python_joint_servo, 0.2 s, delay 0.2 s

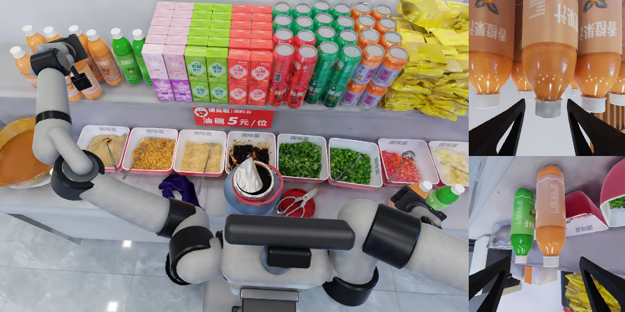R joints -65 110 -111 -120 -81 27 -29, 222 -502 200, 54 -55 -64, 71 70 0, 88. L joints 34 130 50 -67 -48 -33 -15, 574 608 464, 75 45 -48, -52 85 -2, 53. Camera -102 73 1042, 49 2 -87, 4 -100 0
right.servo_j([-1.143, 1.924, -1.940, -2.099, -1.413, 0.467, -0.504])
right.gripper.move(0.088)
left.servo_j([0.597, 2.263, 0.874, -1.177, -0.839, -0.580, -0.258])
left.gripper.move(0.053)

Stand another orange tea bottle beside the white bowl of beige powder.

right.gripper.move(0.090)
left.servo_j([0.602, 2.263, 0.868, -1.182, -0.847, -0.593, -0.256])
left.gripper.move(0.000)
